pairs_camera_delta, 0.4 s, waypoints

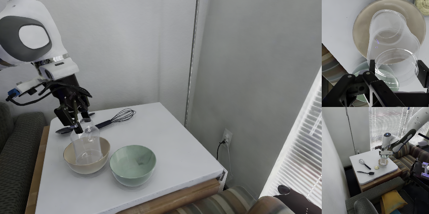R -246 58 571, 20 87 44, 5 -46 89, 60. Camera 498, 5 -89 -46

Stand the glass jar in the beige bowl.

position x=+0 y=+1 z=+0 rotation rx=-0.5 ry=-0.4 rz=+0.4 grip=+28
